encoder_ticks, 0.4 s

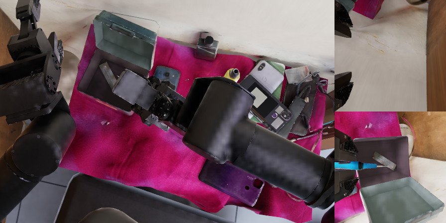R joints -55 -18 82 -104 -54 62 -13, 361 122 119, 25 47 -85, 96 -25 14, 15. L joints 10 23 -17 -134 86 -60 70, 417 339 262, 68 31 -67, 51 45 73, 62. Camera 200 9 1060, 14 5 -99, 32 -95 0
1427,1839,2979,866,1432,2752,1901,15,2161,2305,1858,520,3027,1366,2844,62

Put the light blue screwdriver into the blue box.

1442,1899,2991,936,1516,2681,1922,0,2161,2305,1858,520,3027,1366,2844,62
